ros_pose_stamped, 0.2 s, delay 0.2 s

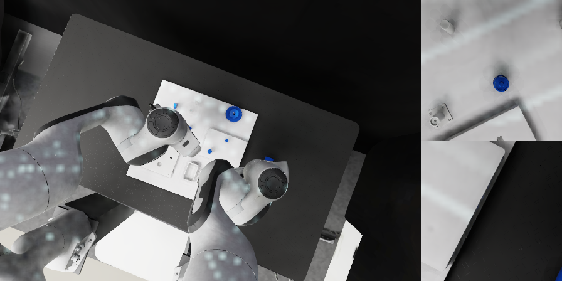R 437 -281 82, 2 2 -100, 45 -89 -1, 11. L 471 -2 93, 0 2 -100, -45 -89 -2, 38. Camera 448 -132 910, 4 2 -100, 35 -94 0
right_pose: {position: {x: 0.4368, y: -0.2810, z: 0.0818}, orientation: {x: -0.972, y: -0.233, z: -0.014, w: 0.007}}
right_gripper: {position: 0.0110}
left_pose: {position: {x: 0.4710, y: -0.0018, z: 0.0929}, orientation: {x: -0.973, y: 0.230, z: 0.000, w: 0.010}}
left_gripper: {position: 0.0378}

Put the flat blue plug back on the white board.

right_pose: {position: {x: 0.5084, y: -0.2402, z: 0.0743}, orientation: {x: -0.991, y: -0.131, z: 0.001, w: 0.000}}
right_gripper: {position: 0.0000}
left_pose: {position: {x: 0.4743, y: 0.0765, z: 0.0967}, orientation: {x: -0.989, y: 0.151, z: 0.001, w: 0.000}}
left_gripper: {position: 0.0376}
